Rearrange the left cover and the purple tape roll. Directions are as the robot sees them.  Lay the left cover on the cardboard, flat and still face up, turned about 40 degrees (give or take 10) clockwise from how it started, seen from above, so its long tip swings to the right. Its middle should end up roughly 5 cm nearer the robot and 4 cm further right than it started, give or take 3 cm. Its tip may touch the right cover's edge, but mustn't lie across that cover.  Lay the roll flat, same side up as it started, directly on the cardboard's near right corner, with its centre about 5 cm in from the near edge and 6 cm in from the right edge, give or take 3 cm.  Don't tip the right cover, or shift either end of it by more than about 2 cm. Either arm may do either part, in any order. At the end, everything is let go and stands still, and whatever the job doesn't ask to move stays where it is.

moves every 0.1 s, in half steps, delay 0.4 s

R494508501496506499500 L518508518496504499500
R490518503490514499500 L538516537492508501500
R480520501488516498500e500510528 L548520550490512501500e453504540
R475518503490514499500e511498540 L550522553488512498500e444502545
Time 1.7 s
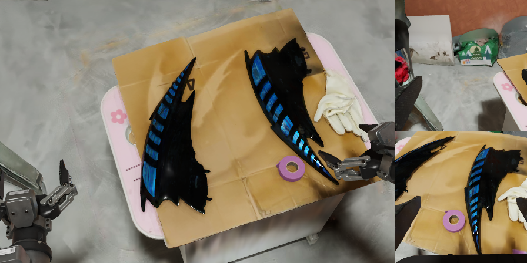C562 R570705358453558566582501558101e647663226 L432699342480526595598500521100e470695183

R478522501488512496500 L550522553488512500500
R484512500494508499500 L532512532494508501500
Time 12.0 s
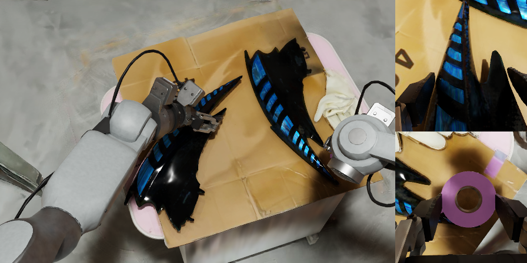C562 R586742364521593531582501443057e645643296 L513747398549570552576494436077e448659279

R508518499 L498510498500504502490
R504518499 L498510500
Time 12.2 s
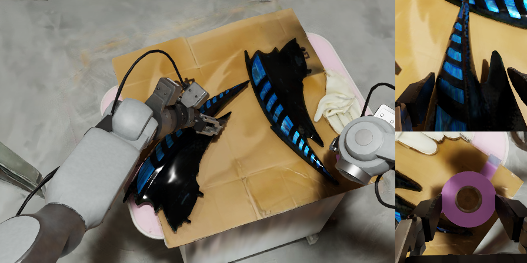C562 R590745365521593531582501443057e646642295 L516748396553570547571494430077e450658280

R502518498 L496512499500502500490
R502520496 L496514498
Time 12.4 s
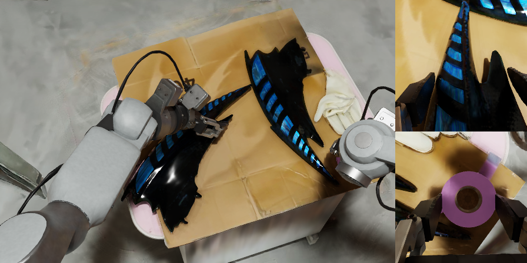C562 R590747365521593531582501443057e646642295 L517749395555570545569494427077e452658281

R502518498 L494516497500502502490
R502514498 L496512498
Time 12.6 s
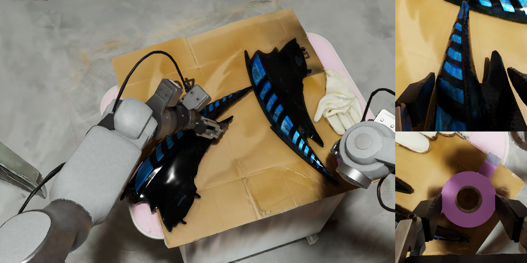C562 R591748365521593531582500443057e646643295 L517750395555571545568494427077e453658282

R504506499 L496508499
R502504498 L496506499
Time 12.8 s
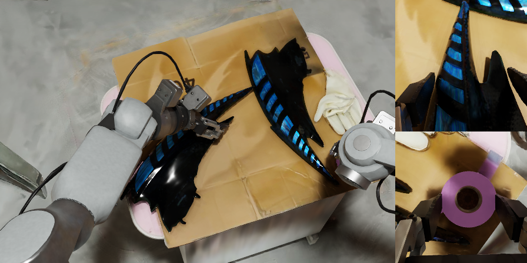C562 R591750365521593531582500443057e645644295 L517751395556570544567494426077e454658282

R502504498 L496506498
R502504498 L496506498
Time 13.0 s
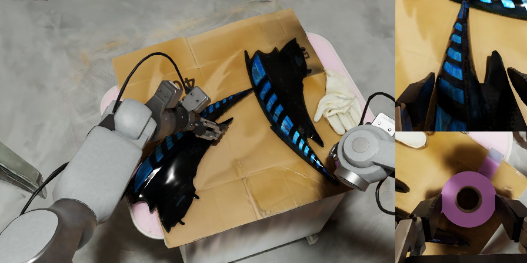C562 R591752365521593531582500443057e645644295 L517752395556570544566494425077e455659282

R502502498 L496506498
L496506498
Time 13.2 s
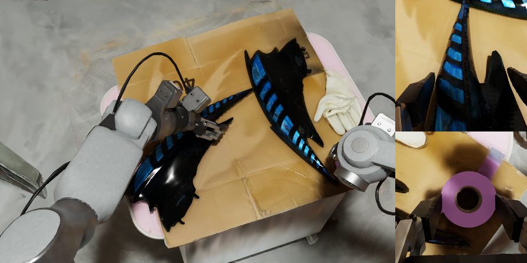C562 R591752365521593531582500443057e645644295 L517752395556570544566494425077e456659282

L496504498
L496504498
L496504498
L496504498
L496504498
L498502500
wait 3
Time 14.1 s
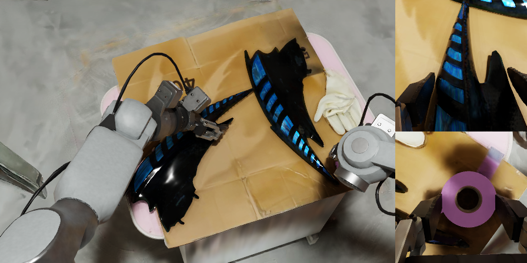C562 R591752364521593531582500443057e645644295 L517752395556570544566494425077e456659282

R500502500500500500516 L500500500500500500524
R500500500500500500516 L500500500500500500524
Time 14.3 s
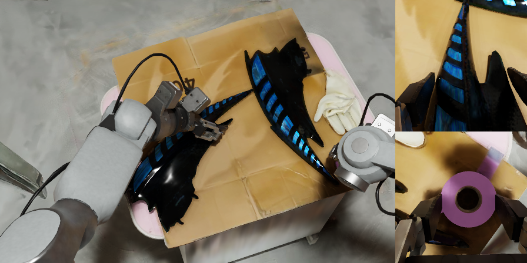C562 R591752364521593531582500443057e645644295 L517752395556571544566494425077e456659282

R500500500500500500513 L500500500500500500519
L500498502500500500506
hold
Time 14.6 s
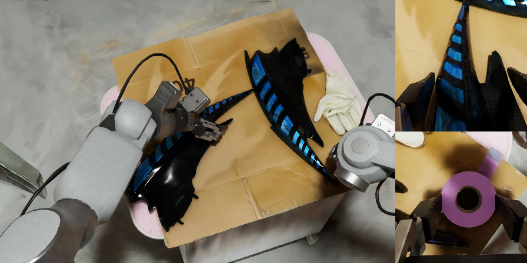C562 R591752364521593531582500443058e645644295 L517752395556571544566494425079e456659282

hold
hold
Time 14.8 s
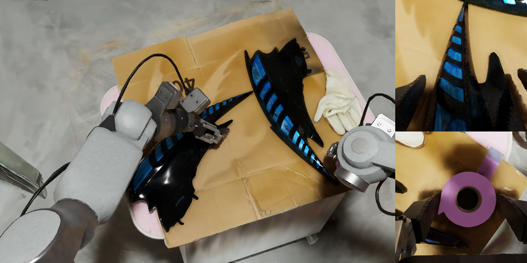C562 R591752364521593531582500443070e645645295 L517753395556571544566494425097e456659282

R498474498 L498472500
R498450498 L496448498
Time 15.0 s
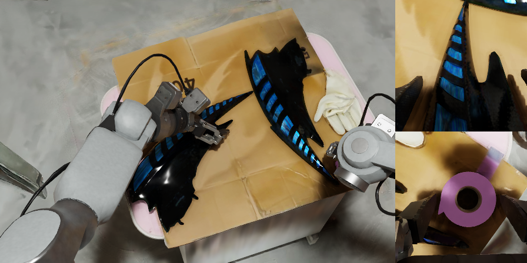C562 R591752364521593531582500443072e645645295 L517753395555571544566494425100e456659282

R487420492 L484414486
R478406483 L474398470
R479438491 L486430480
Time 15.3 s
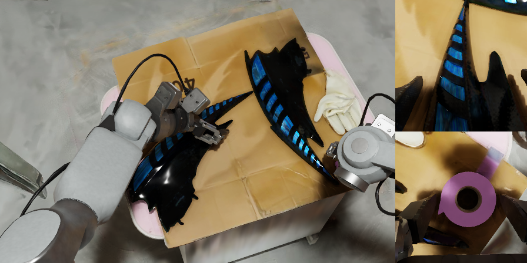C562 R591752364522593530582500443072e645644295 L516752394555571543566494426100e454658282

R486476500 L511468495
R498496500 L519492496
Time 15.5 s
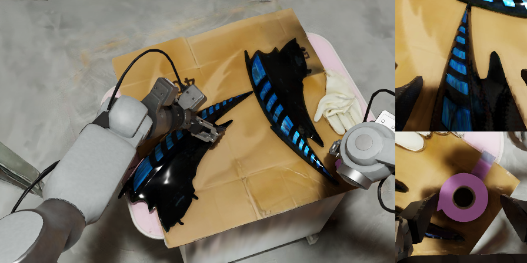C562 R592746363523593530582499442072e646642294 L514747393554572543567494426100e448656281

L506496499
L504496499
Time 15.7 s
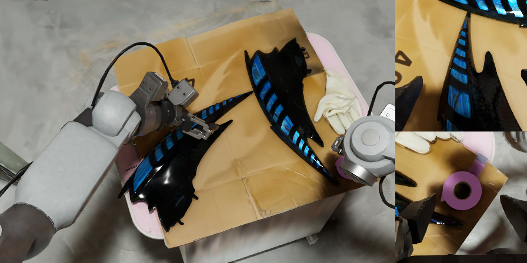C562 R591739361523593530582499442072e648639294 L510740391554572544567494426100e440654278

L506496499
L504498501
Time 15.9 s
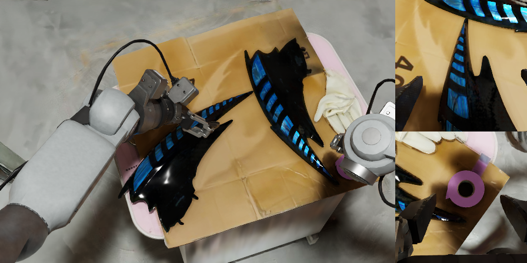C562 R589737361522593531582500443072e648638294 L510737391555571544566495425100e438653277

hold
hold
hold
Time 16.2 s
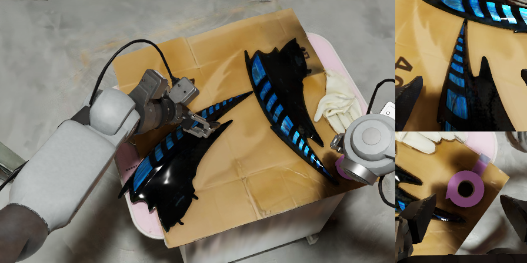C562 R589737361522593531582500443072e648638294 L511737390555571544566495425100e438653277

hold
hold
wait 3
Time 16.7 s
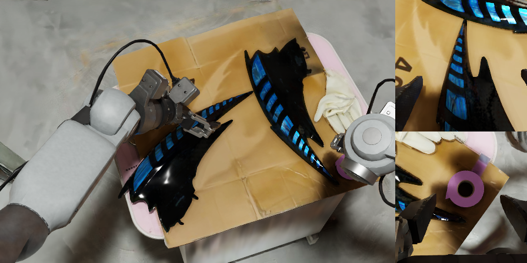C562 R589736361522593531582500443072e648638294 L511737390555571544566494425100e438653277

hold
hold
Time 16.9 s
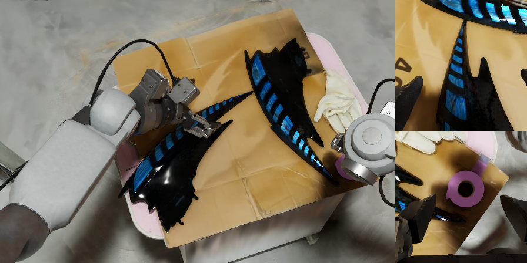C562 R589736361522593531582500443072e648638294 L511737390555571544566494425100e438653277

hold
hold
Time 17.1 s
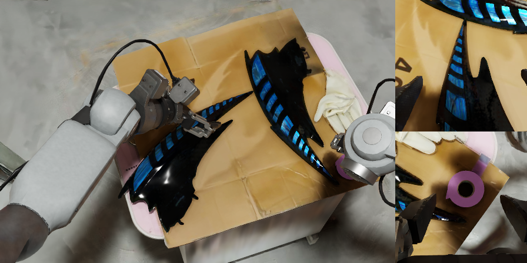C562 R589736361522593531582500443072e648638294 L511737390555571544566494425100e438653277

hold
hold
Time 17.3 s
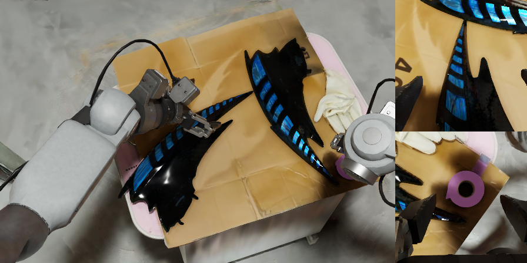C562 R589736361522593531582500443072e648638294 L511737391555571544566494425100e438653277

hold
hold
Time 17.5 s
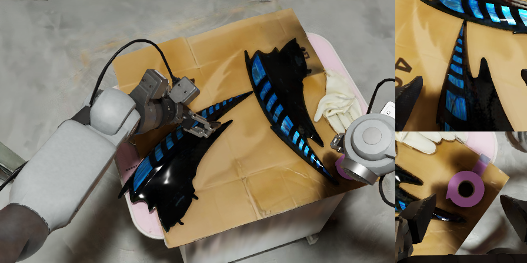C562 R589736361522593531582500443072e648638294 L511737391555571544566494425100e438653277

hold
hold
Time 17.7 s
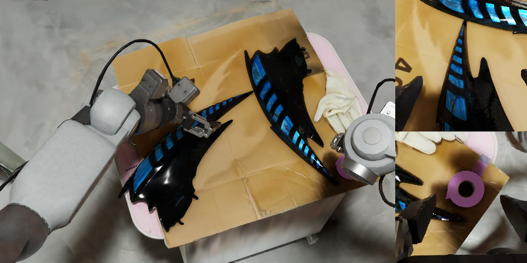C562 R589736361521593531582500443072e648638294 L511737391555571544566494425100e438653277

done
